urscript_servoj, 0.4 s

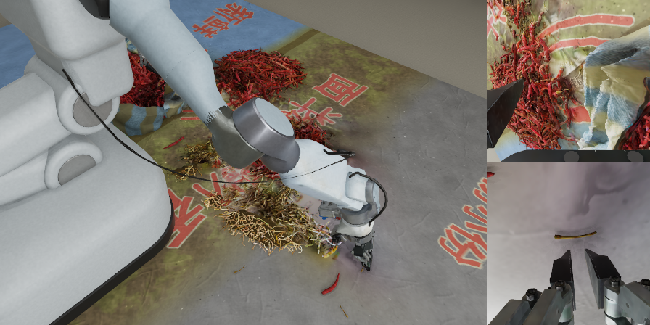R joints -52 34 -9 44 -56 14 -33, 290 -724 15, 11 -35 -93, 96 29 0, 14. L joints 45 -17 31 -108 30 -3 23, 379 218 202, 39 -43 -81, -65 49 -58, 101. Camera -344 -845 990, 51 48 -72, 69 -73 0
servoj([-0.9137, 0.6010, -0.1619, 0.7703, -0.9755, 0.2376, -0.5722]) # right
rq_move(220) # right
servoj([0.7849, -0.2937, 0.5345, -1.8906, 0.5219, -0.0509, 0.4037]) # left
rq_move(1) # left

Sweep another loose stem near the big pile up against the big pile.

servoj([-0.9429, 0.5995, -0.1610, 0.8114, -0.9673, 0.2049, -0.5809]) # right
rq_move(219) # right
rq_move(0) # left
